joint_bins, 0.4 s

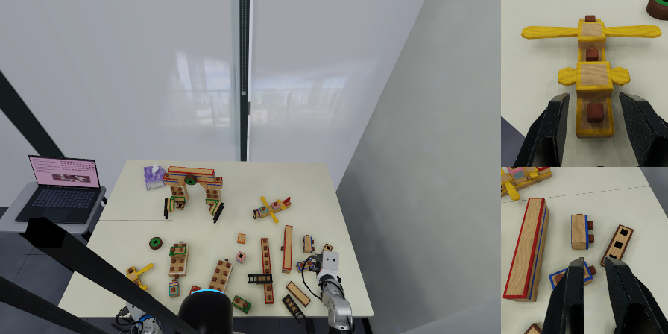R joints 10 -62 -46 -18 77 62 -8, 271 -349 150, 83 -12 -55, -15 -99 -1, 16. L joints 31 33 7 -44 -51 21 49, 195 294 36, 73 51 -46, 57 -82 -1, 41. Camera -62 -68 1000, 68 -4 -73, -3 -100 2

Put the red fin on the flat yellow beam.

128 128 128 128 128 128 128 48 120 160 132 104 103 155 129 149
